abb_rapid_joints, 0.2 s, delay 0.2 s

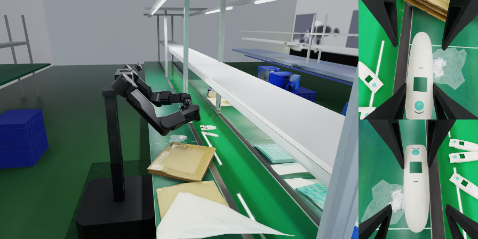R joints -46 23 43 -73 -57 59 65, 467 -51 146, 1 64 -77, 100 -1 0, 77. L joints 44 -20 -41 75 56 -54 -68, 463 27 146, 3 -64 -77, -100 -5 0, 39. Camera 139 -1820 810, 13 93 -34, 99 -13 0
T_ROB_R: MoveAbsJ [-46.0,23.3,43.2,-73.2,-57.4,58.9,65.1], vmax, fine, tool0;
T_ROB_R: g_MoveTo 77.2;
T_ROB_L: MoveAbsJ [44.3,-19.7,-41.5,75.4,55.9,-54.2,-68.2], vmax, fine, tool0;
T_ROB_L: g_MoveTo 38.5;

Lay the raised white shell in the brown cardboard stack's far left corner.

T_ROB_R: MoveAbsJ [-46.0,23.4,43.4,-73.1,-57.6,60.0,65.1], vmax, fine, tool0;
T_ROB_R: g_MoveTo 13.5;
T_ROB_L: MoveAbsJ [44.3,-19.7,-41.5,75.4,55.9,-54.1,-68.2], vmax, fine, tool0;
T_ROB_L: g_MoveTo 32.3;
